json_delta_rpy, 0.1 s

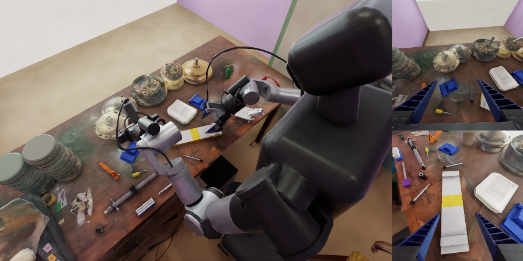R 407 -55 63, 41 59 -69, 83 -56 0, 90. L 542 228 232, 82 -11 -56, -14 -99 -2, 103. Camera 49 386 910, 37 -39 -85, -72 -69 0

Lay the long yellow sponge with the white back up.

{"right": {"position": {"x": -0.2, "y": 4.0, "z": -2.4}, "rotation": {"roll": -0.1, "pitch": 0.0, "yaw": 0.2}, "grip": 0.85}}
